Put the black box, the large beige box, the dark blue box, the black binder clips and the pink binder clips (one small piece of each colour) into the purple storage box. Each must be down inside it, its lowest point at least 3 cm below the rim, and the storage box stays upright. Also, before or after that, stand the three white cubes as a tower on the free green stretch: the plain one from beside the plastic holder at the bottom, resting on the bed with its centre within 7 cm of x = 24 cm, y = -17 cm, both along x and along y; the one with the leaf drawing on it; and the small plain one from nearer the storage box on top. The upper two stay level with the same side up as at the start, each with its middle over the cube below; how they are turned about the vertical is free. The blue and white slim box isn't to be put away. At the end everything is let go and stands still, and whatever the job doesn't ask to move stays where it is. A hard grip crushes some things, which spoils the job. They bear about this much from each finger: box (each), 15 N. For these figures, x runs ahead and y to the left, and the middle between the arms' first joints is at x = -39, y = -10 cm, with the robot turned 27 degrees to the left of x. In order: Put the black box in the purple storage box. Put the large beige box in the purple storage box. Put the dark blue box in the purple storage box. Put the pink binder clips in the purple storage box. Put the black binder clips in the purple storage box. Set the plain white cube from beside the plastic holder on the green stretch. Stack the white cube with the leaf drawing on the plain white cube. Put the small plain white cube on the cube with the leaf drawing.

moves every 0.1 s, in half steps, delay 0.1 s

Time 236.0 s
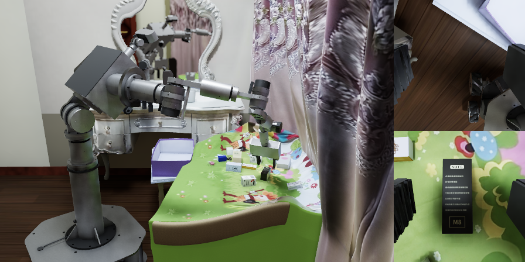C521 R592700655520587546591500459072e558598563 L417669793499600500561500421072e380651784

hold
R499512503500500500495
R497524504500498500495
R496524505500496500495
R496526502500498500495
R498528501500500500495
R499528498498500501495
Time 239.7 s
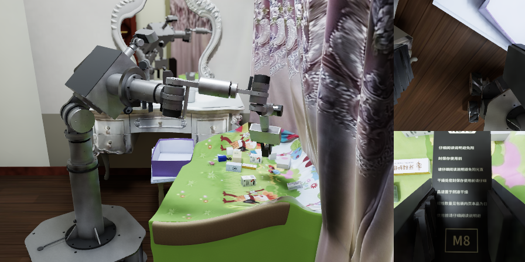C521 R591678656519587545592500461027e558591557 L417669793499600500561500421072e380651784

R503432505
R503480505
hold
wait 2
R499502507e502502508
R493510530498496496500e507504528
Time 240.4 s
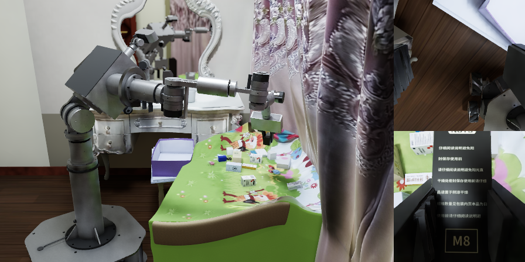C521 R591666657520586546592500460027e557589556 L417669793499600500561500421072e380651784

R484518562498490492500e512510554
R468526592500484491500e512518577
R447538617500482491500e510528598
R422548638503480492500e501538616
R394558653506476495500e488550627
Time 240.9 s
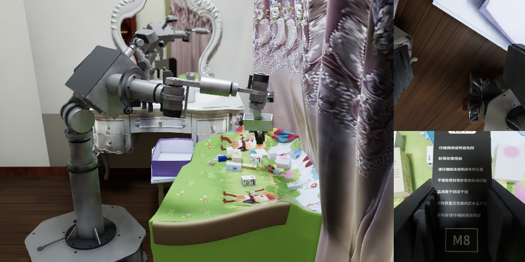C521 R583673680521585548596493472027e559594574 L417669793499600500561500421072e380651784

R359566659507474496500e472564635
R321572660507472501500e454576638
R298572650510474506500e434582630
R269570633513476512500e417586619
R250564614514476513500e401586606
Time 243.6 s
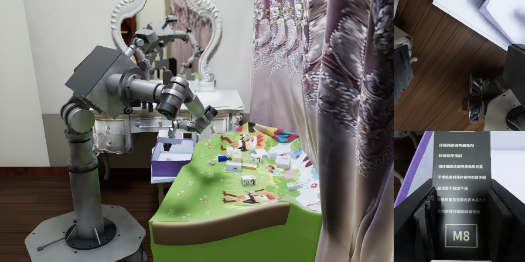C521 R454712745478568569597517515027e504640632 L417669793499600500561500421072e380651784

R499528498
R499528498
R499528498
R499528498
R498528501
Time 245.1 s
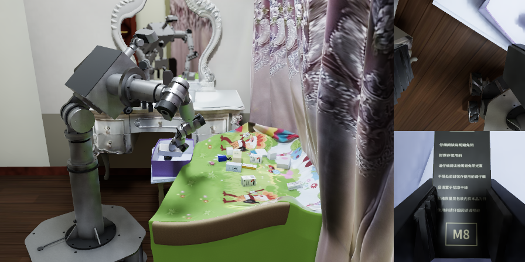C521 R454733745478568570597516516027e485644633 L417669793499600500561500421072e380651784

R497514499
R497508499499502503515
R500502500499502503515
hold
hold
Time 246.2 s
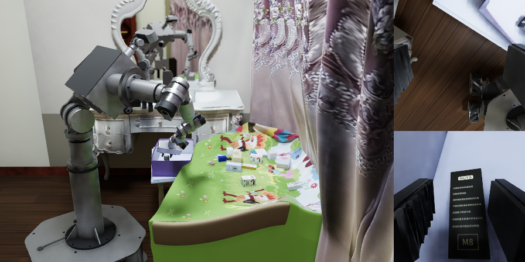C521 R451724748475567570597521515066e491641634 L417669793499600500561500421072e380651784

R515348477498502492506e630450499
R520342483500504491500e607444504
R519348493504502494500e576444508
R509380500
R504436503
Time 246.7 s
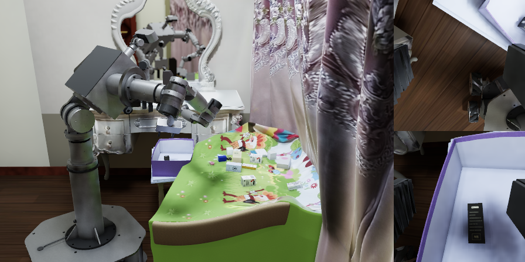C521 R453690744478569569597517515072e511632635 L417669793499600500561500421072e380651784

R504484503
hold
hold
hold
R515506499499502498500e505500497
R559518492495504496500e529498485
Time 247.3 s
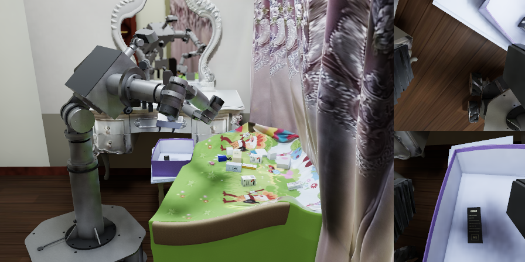C521 R454687745478568570597517515072e516629633 L417669793499600500561500421072e380651784

R615530480492506493500e555496467
R664538466491510491500e577494449
R701540449490514489500e592486433
R721536432487516488500e596480420
R729524417488518490500e592472408
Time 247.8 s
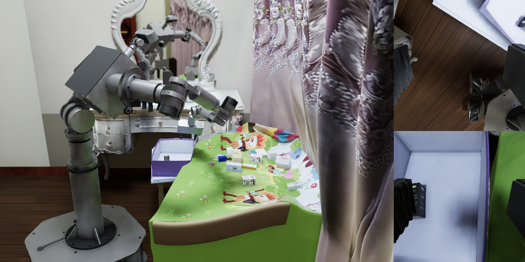C521 R499697733490576564599509504072e533626620 L417669793499600500561500421072e380651784

R729512404488518490500e587466397
R710500397490516489500e574462399
R684492398494516492500e560462402
R649486409495514494500e542466416
R610486429495510496500e528472436
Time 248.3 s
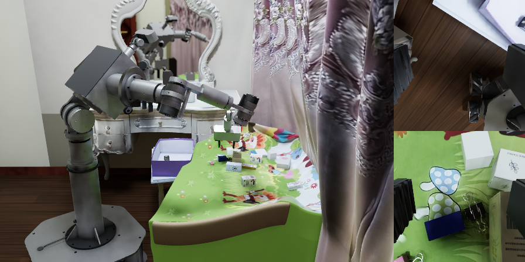C521 R547697709504581558599502490072e550619598 L417669793499600500561500421072e380651784

R565492456498506496500e517482462
R523496484e506494486
R504498498
hold
hold
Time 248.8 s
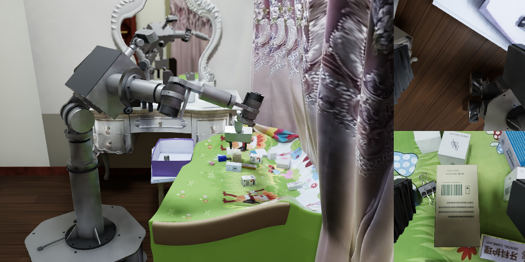C521 R559696701508582557599500486072e554615590 L417669793499600500561500421072e380651784

hold
R497512499500498500495
R495524498500498500495
R492524497498498501495
R496524497500498500495
R500526500500500500495
R499530498498500501495
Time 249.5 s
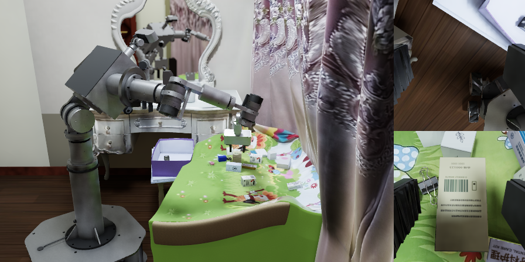C521 R558701701507582557599500488063e553617590 L417669793499600500561500421072e380651784

R498528501500500500495
R499528498500500500495
R499528498
R500530500
R498524501
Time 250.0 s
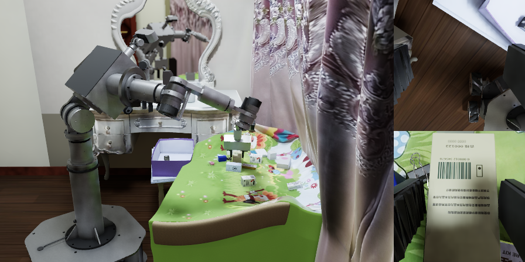C521 R558709701507582557599500488056e551621591 L417669793499600500561500421072e380651784

R497516499500500500495
R499514498500500500495
R500508500500500500495
R500502500500500500495
R500500500500500500495
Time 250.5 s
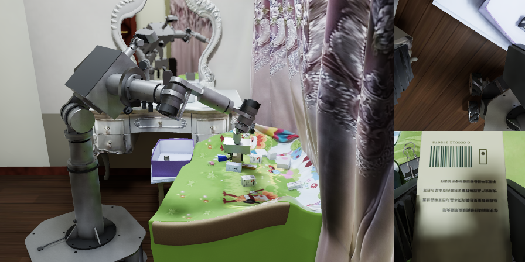C521 R558712701507582557599500488047e550623592 L417669793499600500561500421072e380651784

R500500500500500500495
R500500500500500500495
R500500500500500500495
hold
hold
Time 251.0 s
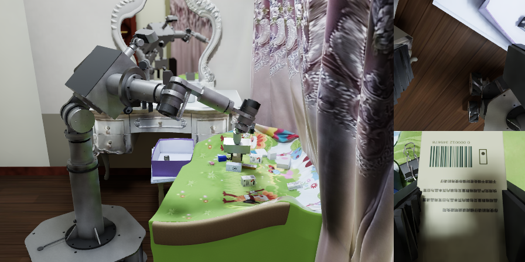C521 R558712701507582557599500488043e551623592 L417669793499600500561500421072e380651784

hold
R500452500500500500509
R500404500
R485388514510496488500
R469394523519494475500
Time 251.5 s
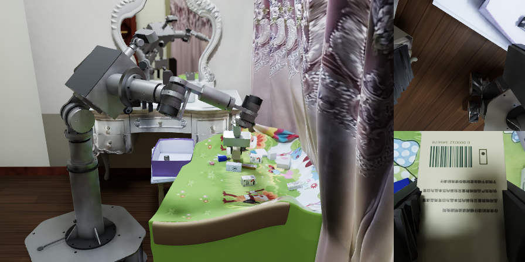C521 R557699702508581558599499488043e553618591 L417669793499600500561500421072e380651784

R449404528512496483500
R438414529
R432412534
R434412538
R434414538
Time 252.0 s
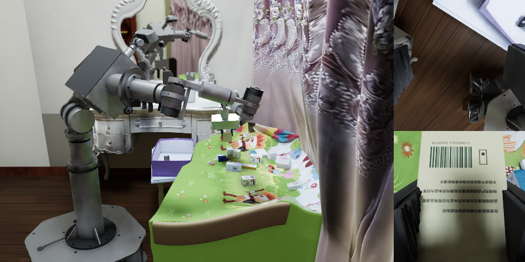C521 R542676708514577562599491489043e555610594 L417669793499600500561500421072e380651784

R431412537
R462448522
R490486507
hold
hold
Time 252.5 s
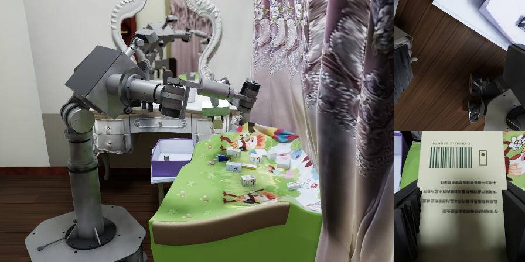C521 R531661715513576564599491491043e552607605 L417669793499600500561500421072e380651784

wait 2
R495506507e496504506
R484522526e486516525
R465544549501502502500e469530549
R441564566e450544570
R421580574500502500500e431554580
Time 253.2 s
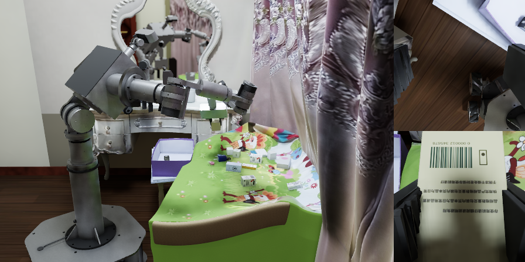C521 R525670724514576564599491488043e545612613 L417669793499600500561500421072e380651784

R396594573e411562586
R374598566e396562582
R360596556e386560571
R357586541e382552560
R359576527498496501500e387544546
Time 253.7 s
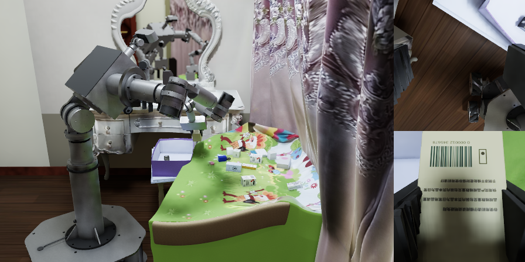C521 R494695741515576564599491487043e521627632 L417669793499600500561500421072e380651784

R375560514e402532532
R400542506498496501500e423522521
R440524501e455512509
R477508498e483504502
R496502500
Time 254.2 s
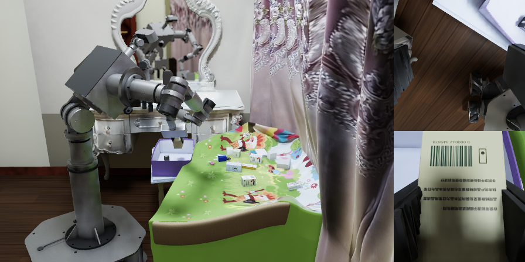C521 R472704743513576564599491491043e502633638 L417669793499600500561500421072e380651784

hold
hold
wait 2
R500512500
R500524500
R499528498
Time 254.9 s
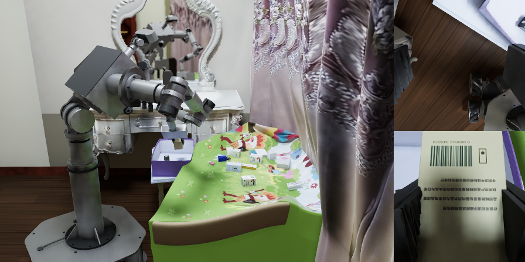C521 R473707743513576563599491490043e501633638 L417669793499600500561500421072e380651784

R499528498
R499528498
R500528500
R500520500
R499520498
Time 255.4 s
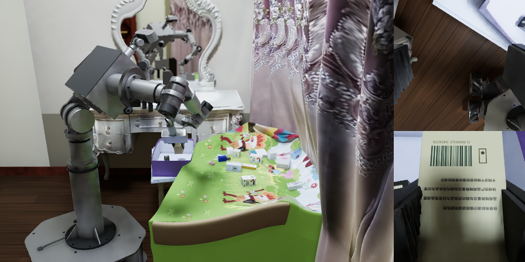C521 R473714743514576563599491490043e498636637 L417669793499600500561500421072e380651784

R497524499
R499528498
R500528500
R499528498
R499528498
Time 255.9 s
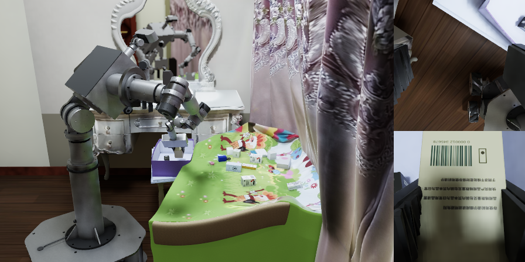C521 R473721743514576563599491490043e495637637 L417669793499600500561500421072e380651784

R500520500
R499520498
R497524499
R499528498
R500528500
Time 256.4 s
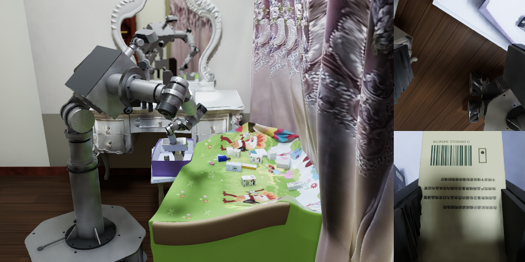C521 R473727744514576564599491490043e490637638 L417669793499600500561500421072e380651784

R502530499
R501530497
R499520498
R499512498
R497512499e482502500
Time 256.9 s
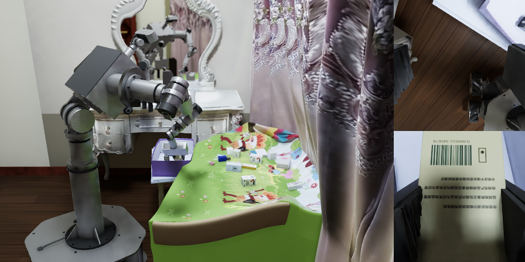C521 R473733744514576564599491490043e484637639 L417669793499600500561500421072e380651784

R499508498500500500516
R499504498500500500516
hold
hold
hold
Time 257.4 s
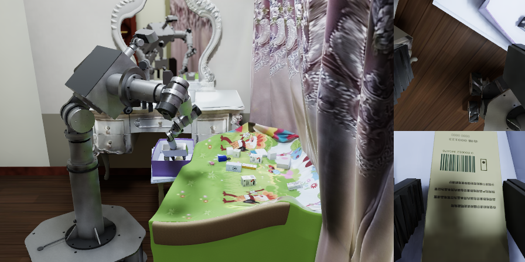C521 R473734744514576564599491490059e485637639 L417669793499600500561500421072e380651784

hold
R500452500
R500404500
R512388496502514504495
R540400482500532504495
R553404475500534504495
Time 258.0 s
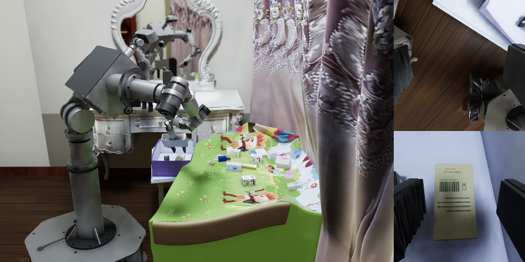C521 R476713741520577560597493478055e497638636 L417669793499600500561500421072e380651784

R563412470498534505495
R537452485500518504500
R508488503
hold
hold
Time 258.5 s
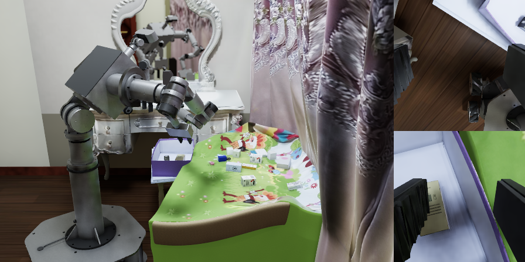C521 R484702737527578557593495463050e504635636 L417669793499600500561500421072e380651784

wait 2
R511504495498506501500e503496501
R546510481496522505500e515488503
R589514464493540508500e535476502
R624512448492556511500e547466501
R644504434493568513500e555460499
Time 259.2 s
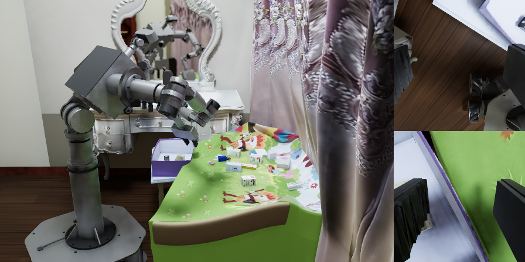C521 R497705731534582547583498444050e509632636 L417669793499600500561500421072e380651784

R650494424494572510500e559454497
R643484423496572506500e554452495
R620478428499566503500e546458493
R589478441501552502500e535466493
R554484466501530502500e522480495
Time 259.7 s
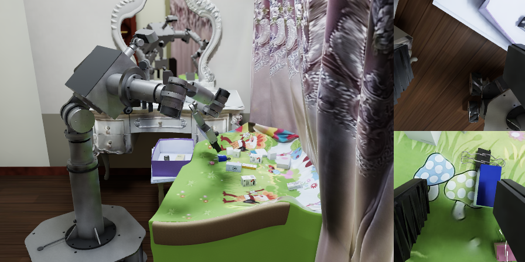C521 R532703710548586516532500405050e522621635 L417669793499600500561500421072e380651784

R521494489500510500500e508492498
R504500498
R500500500
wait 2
R502510499500500500495
R504522495500498500495
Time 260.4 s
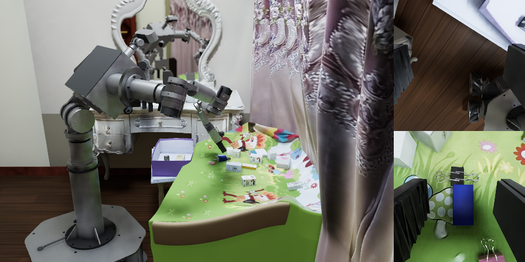C521 R538702707549586511522500403047e524619634 L417669793499600500561500421072e380651784

R504524494500498500495
R503526496500500500495
R501528497500500500495
R499528498500500500495
R498528501500500500495
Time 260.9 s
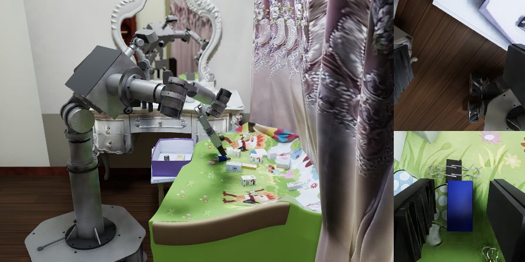C521 R539708706549587512523500403039e523622634 L417669793499600500561500421072e380651784

R497528499500500500495
R499522498
R499516498500500500495
R500514500500500500495
R500508500500500500495
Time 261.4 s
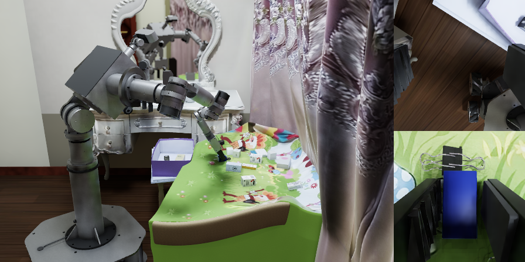C521 R538714706549586512523500403030e521624634 L417669793499600500561500421072e380651784

R500500500500500500495
R500500500500500500495
R500500500500500500495
R500500500500500500495
R500500500500500500495
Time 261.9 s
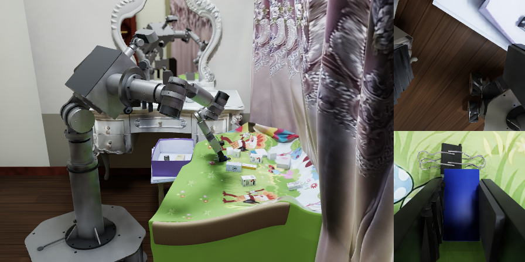C521 R539715706549586512523500403021e521624634 L417669793499600500561500421072e380651784

R500500500500500500495
R500500500500500500495
R500500500500500500495
hold
hold
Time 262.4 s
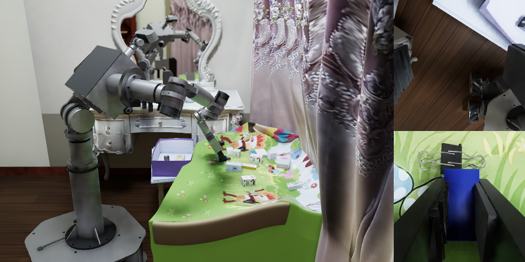C521 R539715706549586512523500403017e521624634 L417669793499600500561500421072e380651784

R500452500500500500509
R500404500
R485392510497484499500
R465394515494470496500
R447404520495466494500
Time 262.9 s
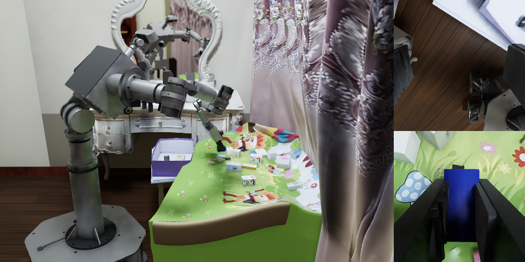C521 R534694707548586514534496406017e526615634 L417669793499600500561500421072e380651784

R434412525495464496500
R431414524494464496500
R432414526495466494500
R431416524495466494500
R430414525494464496500
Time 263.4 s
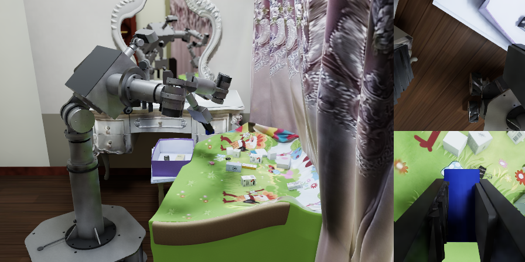C521 R516671713546585524563488423017e525605639 L417669793499600500561500421072e380651784

R461452515497480499500
R492488506
hold
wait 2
R493514508500496500500e493510504
R473554527497484499500e475536508
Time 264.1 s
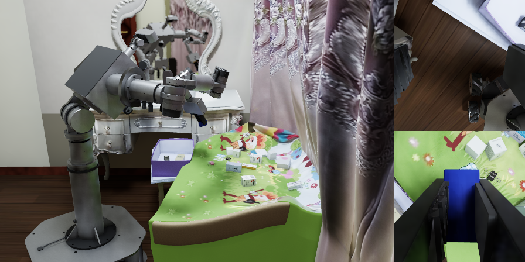C521 R510665716543586528571487430017e521604642 L417669793499600500561500421072e380651784

R448604542493470499500e453568513
R422642544489458496500e431590510
R406664536490450494500e419600503
R396668517488450495500e413598493
R397656496487452493500e414586485
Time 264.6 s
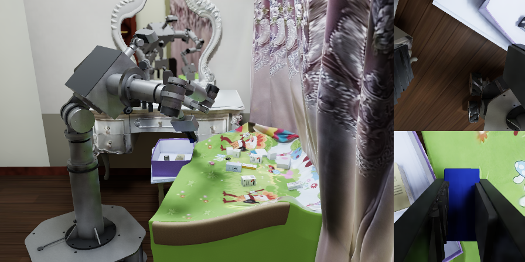C521 R490702727534586538592479466017e507621642 L417669793499600500561500421072e380651784

R411622485490460494500e431564483
R443574484494476496500e456538489
R477528489497492499500e482514496
R496506497
hold
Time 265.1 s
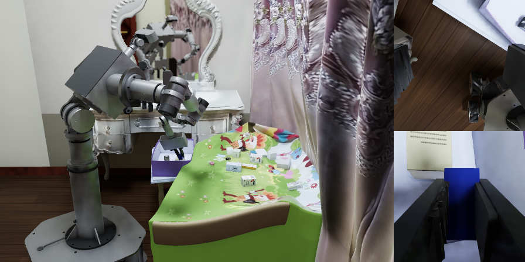C521 R477720725528587540596475486017e495633640 L417669793499600500561500421072e380651784

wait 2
R500510500
R500524500
R500528500
R499528498
R499526498
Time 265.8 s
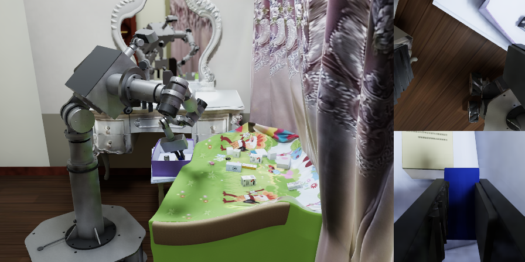C521 R477725726528587540596475485017e493634640 L417669793499600500561500421072e380651784

R499526498
R499528498
R499528498
R499528498
R500526500
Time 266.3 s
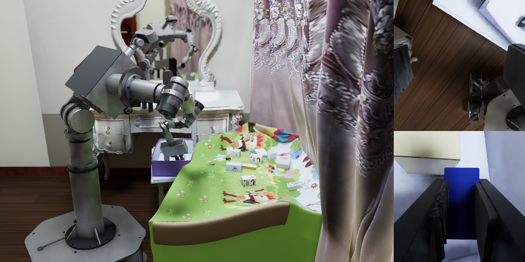C521 R477731726529587540596475485017e489635640 L417669793499600500561500421072e380651784

R500520500
R497516499
R497508499500500500515
R499502498500500500515
hold
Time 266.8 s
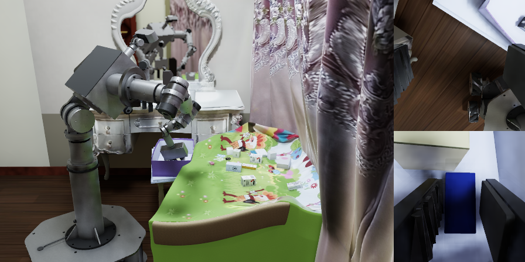C521 R477736725529587540596475485032e485636640 L417669793499600500561500421072e380651784

hold
hold
hold
R500452500
R500402500
R520394494498514505524e563492495
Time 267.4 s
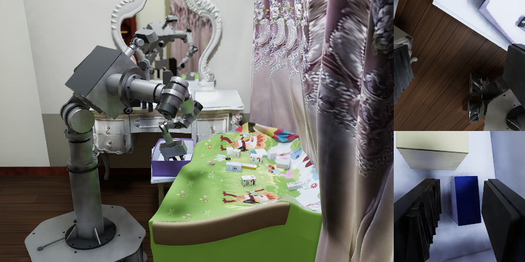C521 R476725725528587540596475486032e491635639 L417669793499600500561500421072e380651784

R538396483496528511524e560488494
R548406471497532515505
R561414465497532515500
R537452481499518507500
R511488499
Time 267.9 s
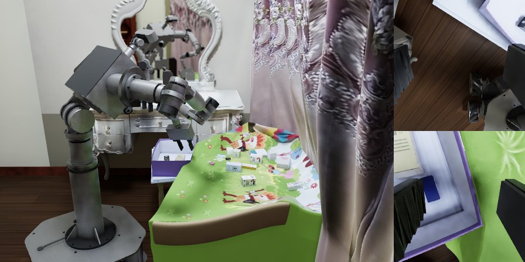C521 R488704718528591529592484463056e506631638 L417669793499600500561500421072e380651784

hold
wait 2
R522508486496514506500e514500493
R580520450490546521500e552500474
R634524414486578534500e592498451
R653512400488594538500e608492434
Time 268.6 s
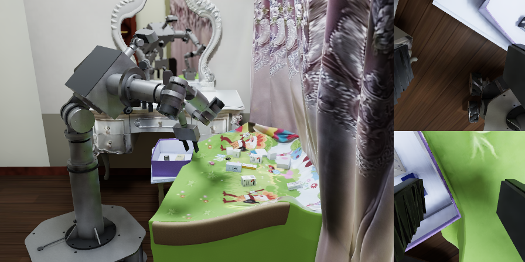C521 R503707707521597515576494435056e516630633 L417669793499600500561500421072e380651784

R634492411489586532500e594486434
R592488442495554521500e561488453
R537494479499520507500e525496478
R507498496
hold
